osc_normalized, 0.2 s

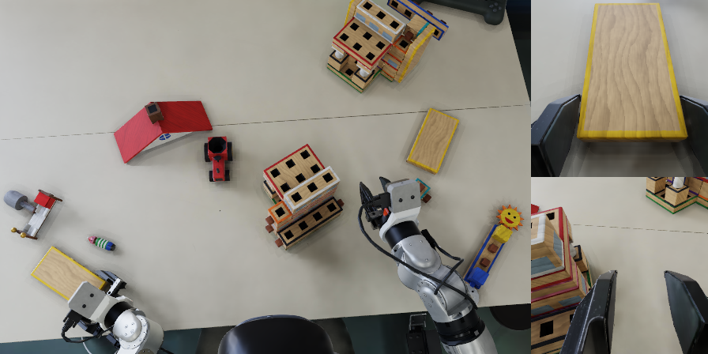R 315 -195 115, 89 21 -40, 19 -98 -9, 34. L 182 332 11, 50 69 -52, 81 -59 -1, 70. Camera 69 12 950, 31 -2 -95, -8 -100 0

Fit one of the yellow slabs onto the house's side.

[0.000, 0.000, 0.000, 0.000, 0.000, 0.000, 0.17, 0.000, -0.002, -0.001, 0.008, 0.001, 0.001, -0.18]
